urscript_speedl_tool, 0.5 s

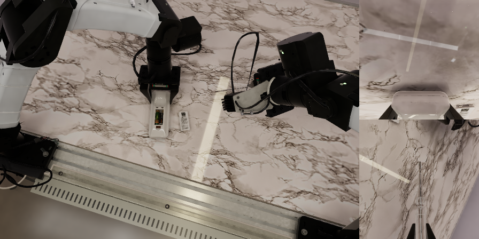R 183 568 327, -32 80 51, -26 -59 76, 12. L -35 686 356, 0 94 -35, 100 -2 -4, 51. Camera 701, 2 92 40, 100 -2 0

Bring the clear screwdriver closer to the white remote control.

speedl(in_tool([0.107, 0.025, -0.020, 0.01, -0.16, -0.71]), a=5) # right
rq_move(255) # right
speedl(in_tool([0.000, 0.001, 0.000, 0.00, 0.00, 0.00]), a=5) # left
rq_move(174) # left
